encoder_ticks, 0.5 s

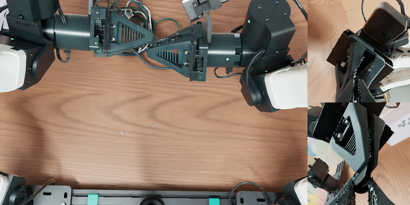R joints 21 96 27 61 -69 28, 251 2 185, 3 100 -4, 81 -5 -59, 14. L joints -16 87 35 29 73 -48, 267 17 202, 2 -99 -13, -34 -13 93, 6. Camera -8 -9 685, 32 2 -95, 3 -100 -1
2284,3142,2356,2741,1263,2372,14,1872,3043,2444,2379,2874,1502,6

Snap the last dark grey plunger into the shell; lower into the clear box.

2284,3142,2356,2740,1264,2372,7,1873,3046,2439,2393,2872,1659,0
